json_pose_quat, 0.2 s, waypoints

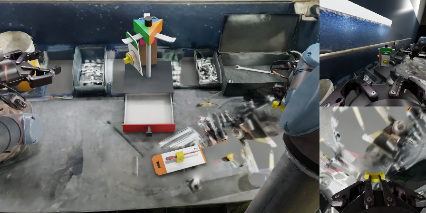R 586 -502 66, 20 -16 -97, 61 79 0, 24. L 579 286 285, 71 -61 -35, -65 -76 0, 87. Camera 5 3 847, 59 -4 -81, -3 -100 3
{"right": {"position": [0.586, -0.502, 0.066], "rotation": [0.123, 0.322, 0.938, -0.041], "gripper": 0.024}, "left": {"position": [0.579, 0.286, 0.285], "rotation": [0.197, 0.770, -0.288, 0.534], "gripper": 0.087}}

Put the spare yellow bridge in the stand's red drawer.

{"right": {"position": [0.571, -0.502, 0.078], "rotation": [0.121, 0.324, 0.937, -0.041], "gripper": 0.000}, "left": {"position": [0.579, 0.286, 0.286], "gripper": 0.088}}
